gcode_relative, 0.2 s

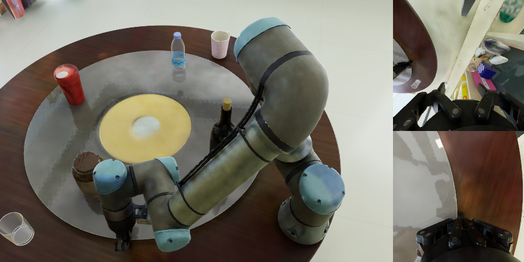R 530 -269 23, 2 16 -99, 12 98 16, 0. L 368 226 428, 49 -1 -87, 0 100 -1, 88. Camera 359 103 980, -5 -63 -77, -100 8 0

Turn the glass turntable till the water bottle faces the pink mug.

T1 G91 G1 X12.1 Y-1.6 Z0.0 A0.0 B-0.3 C-1.3 S0.0
